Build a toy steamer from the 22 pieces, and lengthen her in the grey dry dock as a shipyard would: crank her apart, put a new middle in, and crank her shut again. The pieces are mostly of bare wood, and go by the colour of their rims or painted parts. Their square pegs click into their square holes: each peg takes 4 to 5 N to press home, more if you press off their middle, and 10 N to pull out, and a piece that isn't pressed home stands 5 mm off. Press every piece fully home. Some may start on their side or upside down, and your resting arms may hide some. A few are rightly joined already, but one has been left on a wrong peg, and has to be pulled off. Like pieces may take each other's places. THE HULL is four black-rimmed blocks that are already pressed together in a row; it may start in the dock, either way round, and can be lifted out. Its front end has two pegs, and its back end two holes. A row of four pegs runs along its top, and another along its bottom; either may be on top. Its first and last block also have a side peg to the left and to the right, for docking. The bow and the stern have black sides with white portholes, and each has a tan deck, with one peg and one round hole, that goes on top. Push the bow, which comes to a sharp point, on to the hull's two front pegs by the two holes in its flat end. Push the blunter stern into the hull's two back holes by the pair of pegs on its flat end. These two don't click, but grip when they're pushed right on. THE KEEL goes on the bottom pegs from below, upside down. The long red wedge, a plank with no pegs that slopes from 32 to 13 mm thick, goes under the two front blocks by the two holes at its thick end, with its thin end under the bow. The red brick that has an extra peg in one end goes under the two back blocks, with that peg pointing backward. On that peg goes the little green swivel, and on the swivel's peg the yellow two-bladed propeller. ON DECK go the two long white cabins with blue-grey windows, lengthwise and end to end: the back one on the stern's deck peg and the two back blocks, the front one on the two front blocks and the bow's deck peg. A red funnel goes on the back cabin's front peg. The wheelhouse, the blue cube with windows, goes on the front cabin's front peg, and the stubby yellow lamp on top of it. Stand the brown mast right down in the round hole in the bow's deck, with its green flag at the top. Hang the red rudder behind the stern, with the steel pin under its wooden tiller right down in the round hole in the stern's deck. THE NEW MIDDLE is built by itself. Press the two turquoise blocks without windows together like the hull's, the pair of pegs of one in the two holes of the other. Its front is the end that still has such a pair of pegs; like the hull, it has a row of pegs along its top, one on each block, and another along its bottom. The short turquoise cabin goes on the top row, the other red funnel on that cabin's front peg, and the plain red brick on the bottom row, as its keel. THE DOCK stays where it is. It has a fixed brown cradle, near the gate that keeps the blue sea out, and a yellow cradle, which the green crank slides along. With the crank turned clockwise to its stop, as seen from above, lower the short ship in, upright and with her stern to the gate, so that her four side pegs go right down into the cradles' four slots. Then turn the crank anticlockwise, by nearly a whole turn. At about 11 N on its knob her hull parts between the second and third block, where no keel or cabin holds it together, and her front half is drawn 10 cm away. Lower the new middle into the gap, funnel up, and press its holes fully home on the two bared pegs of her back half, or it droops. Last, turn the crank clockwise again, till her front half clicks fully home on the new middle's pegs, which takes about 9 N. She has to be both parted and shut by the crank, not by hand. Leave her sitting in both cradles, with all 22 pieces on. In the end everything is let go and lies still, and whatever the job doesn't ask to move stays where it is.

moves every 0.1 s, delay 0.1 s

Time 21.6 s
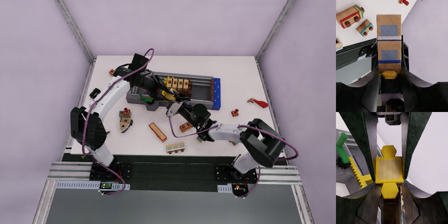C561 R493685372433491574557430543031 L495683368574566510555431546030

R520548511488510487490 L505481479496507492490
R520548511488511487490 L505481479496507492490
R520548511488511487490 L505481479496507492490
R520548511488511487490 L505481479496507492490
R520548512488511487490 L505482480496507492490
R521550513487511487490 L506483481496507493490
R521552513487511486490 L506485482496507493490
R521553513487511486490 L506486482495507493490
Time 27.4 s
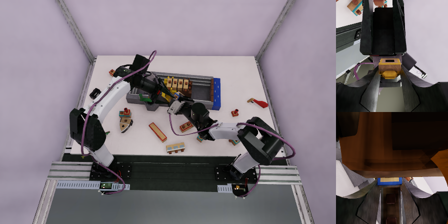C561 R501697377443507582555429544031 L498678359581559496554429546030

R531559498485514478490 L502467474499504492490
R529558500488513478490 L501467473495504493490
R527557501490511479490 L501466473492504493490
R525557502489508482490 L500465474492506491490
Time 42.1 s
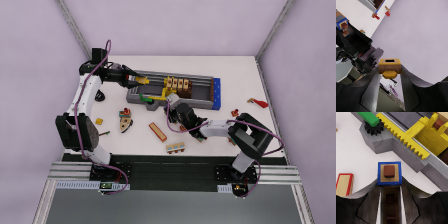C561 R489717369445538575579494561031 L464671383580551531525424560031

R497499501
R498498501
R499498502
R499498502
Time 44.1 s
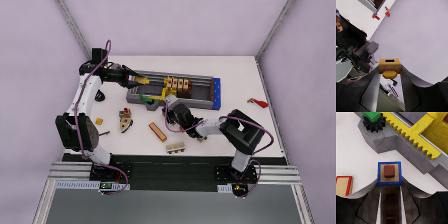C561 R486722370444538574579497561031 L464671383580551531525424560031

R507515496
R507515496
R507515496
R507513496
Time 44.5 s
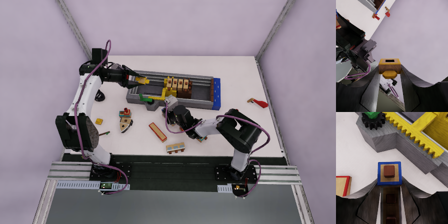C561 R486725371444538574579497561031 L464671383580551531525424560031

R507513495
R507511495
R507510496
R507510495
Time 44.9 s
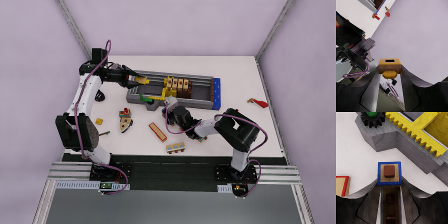C561 R486726371444537574579497561031 L464671383580551531525424560031

R508510495
R508510495
R508510495
R508510495
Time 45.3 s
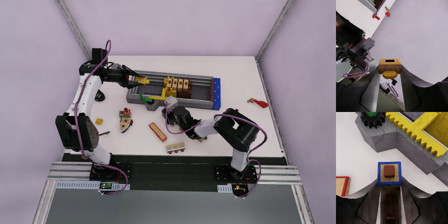C561 R486726371444537574579497561031 L464671383580551531525424560031

R508510495
R508510495
R507509495
R504505497
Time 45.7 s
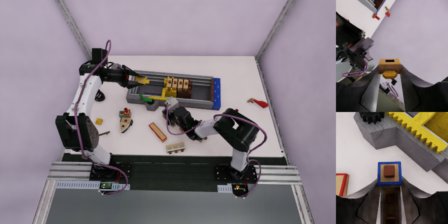C561 R487727370444537574579497561031 L464671383580551531525424560031

R504505498
R504505498
R503505498
R503505498
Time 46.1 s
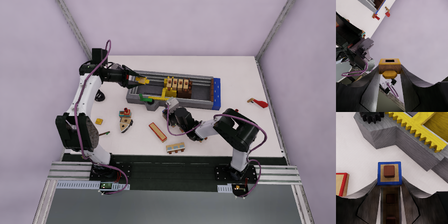C561 R487727370444536574579497561031 L464671383580551531525424560031

R503505498
R503505499
R503505499
R503505499
R503505498
R503505498
R503505498
R503505498
R503505498
R503505498
R503505499
R503505499
R503505499
R503505498
R502505498
R502505498
R502505499
R503505499
R503505499
R502505499
R502505498
R502505498
R502505498
R503504499
R503505499
R503505499
R502505499
R502504498
R502505499
R502505499
R502503499
R500501499500500500490
R500501500500500500514
R500500500
R501499499500500500523
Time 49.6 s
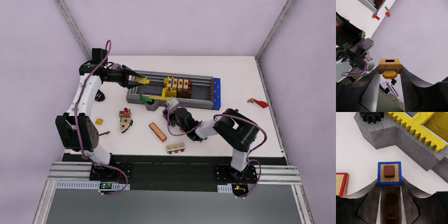C561 R487727369444537574579497561042 L464671383580551531525424560031

R500495499500500500511
R504487495500500501507
R507478490
R510468486
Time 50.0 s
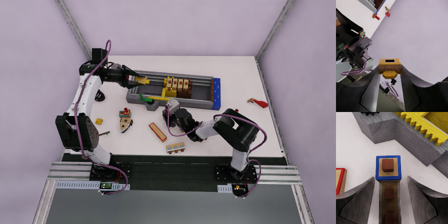C561 R490730368445540573579496561053 L464671383580551531525424560031

R510457485503500504500
R506460489503498502508
R506471491502497499508
R506481494500492493506
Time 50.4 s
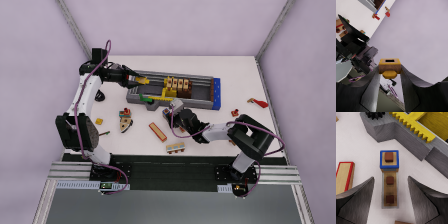C561 R493719364443537574579497562061 L464671383580551531525424560031

R507485494499487489500
R507481494499482486500
R505474496500479485500
R502470497500477485500
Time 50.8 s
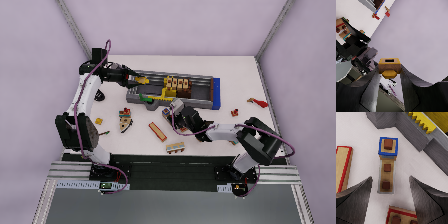C561 R497720361442549565571490570061 L464671383580551531525424560031

R502473495500475484500
R505480493499474483500
R507485491499474482500
R507487490499473483500
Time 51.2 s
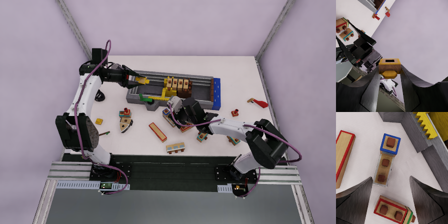C561 R499718360440561551553483583061 L464671383580551531525424560031

R507486490499473483500
R508488491498473484500
R509490492498474483500
R510494491497474482500
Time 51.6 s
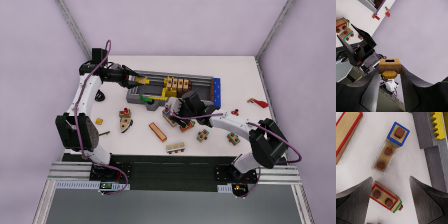C561 R502716357441572536531478593061 L464671383580551531525424560031

R511496489496474482500
R511495489496474482500
R512494490496474483500
R513495490496474483500
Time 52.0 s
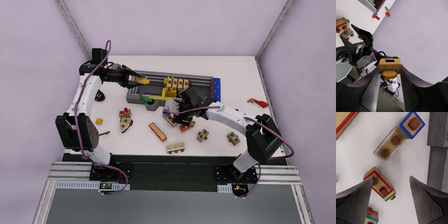C561 R505718355450584521506479598061 L464671383580551531525424560031

R514495489495474483500
R515498489495474483500
R515499489495475482500
R515501490495476483500
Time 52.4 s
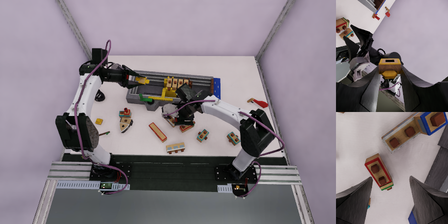C561 R509720352462592507481485597061 L464671383580551531525424560031

R514501491496479484500
R512500493497481487500
R509498493498483489500
R507497495499485491500
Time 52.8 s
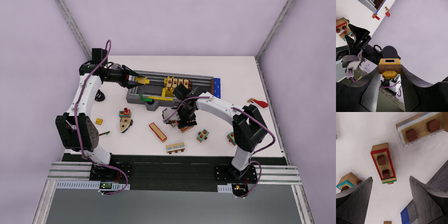C561 R513723350475597498464493593061 L464671383580551531525424560031

R505496496499486492500
R503495497499489494500
R502494498499491495500
R502494498499492496500
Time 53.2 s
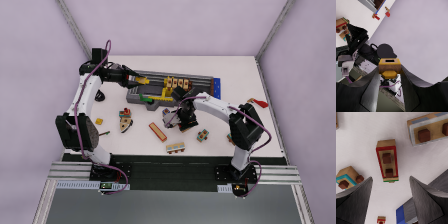C561 R515725350482598495456496590061 L464671383580551531525424560031

R500492499499494497500
R499491499499495498500
R498490500499496499500
R497490499499496500500
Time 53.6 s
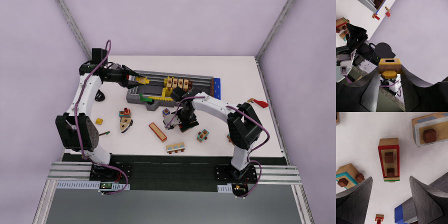C561 R516726349484599494453498588061 L464671383580551531525424560031

R497490499499497500500
R497490499499497500500
R497490499
R497490499
R497491499
R497490499
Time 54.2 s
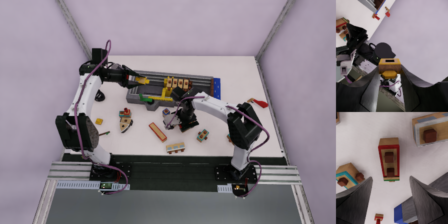C561 R516725349485599494452498588061 L464671383580551531525424560031

R497492499
R499494498
R499494498
R499495498
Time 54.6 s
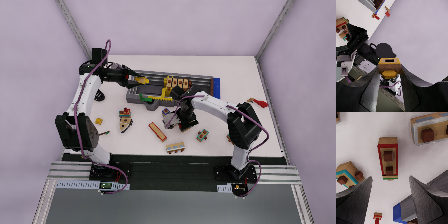C561 R515725350485599494452498588061 L464671383580551531525424560031

R498494498
R498495498
R498495498
R498494499
R498495499
R498495499
R498494499
R497503498
R496511497
R495517496500499501500
R496521495
R497521495
R496516497
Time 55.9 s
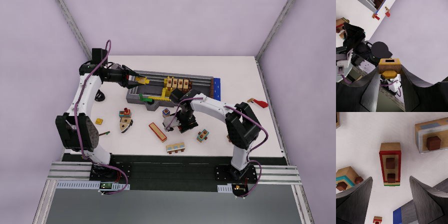C561 R515729348485599493450498587061 L464671383580551531525424560031

R496513498
R497511497
R498512497
R499511496
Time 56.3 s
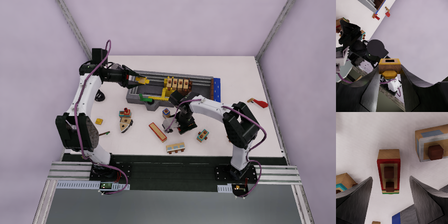C561 R514732349484599494450497586061 L464671383580551531525424560031

R499511496
R499510496
R499508496
R500506496
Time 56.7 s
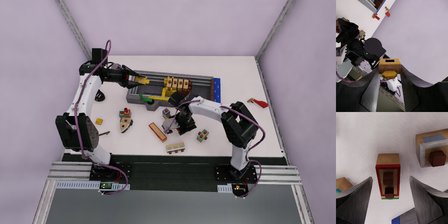C561 R513735349484599494450497586061 L464671383580551531525424560031

R500504496
R501503495
R501503495
R502504495
R502503495
R502503495
R502503495
R502503495
R502503495
R501503495
R501503495
R501502496
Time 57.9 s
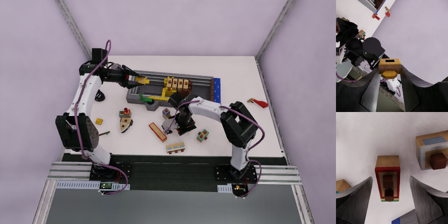C561 R513735348484599494450497587061 L464671383580551531525424560031

R501502497
R501502497
R501502497
R501502497
R501502497
R501502497
R501501498
R500501498
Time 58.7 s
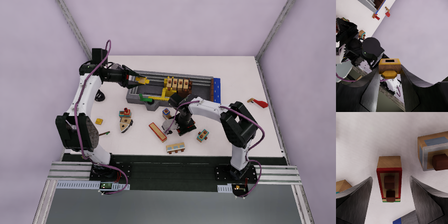C561 R514736348485599494451497587061 L464671383580551531525424560031

hold
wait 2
R500501499500500500460
R500501499500500500460
R500500499500500500460
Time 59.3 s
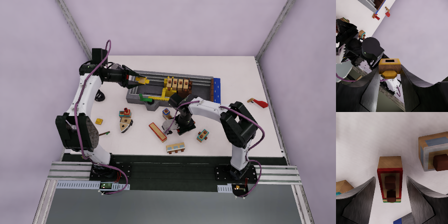C561 R514736348485599494451498587031 L464671383580551531525424560031

R499499500500500500470
R499499500500500500470
R499499500500500500470
hold
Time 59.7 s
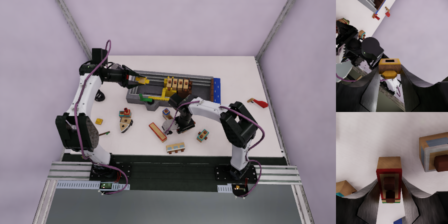C561 R514736348485599494451498587031 L464671383580551531525424560031

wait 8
R499493500
R499486501
R499474502
R499463503500502502490
R498458507500505506490
R498457508500509509490
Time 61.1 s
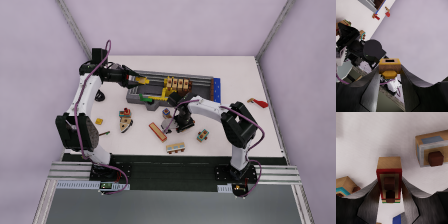C561 R512731348485599494451498587031 L464671383580551531525424560031

R497459510499513514490
R495460515499517518490
R492461518499519522490
R489462519499519524490
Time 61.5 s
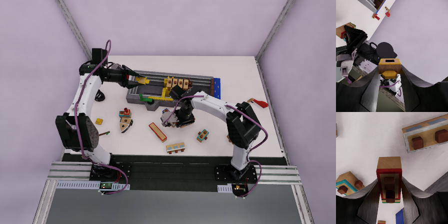C561 R512724351475597494464497593031 L464671383580551531525424560031

R486462520499519525490
R482460523501520527490
R480459525502520527490
R479457527502520528490
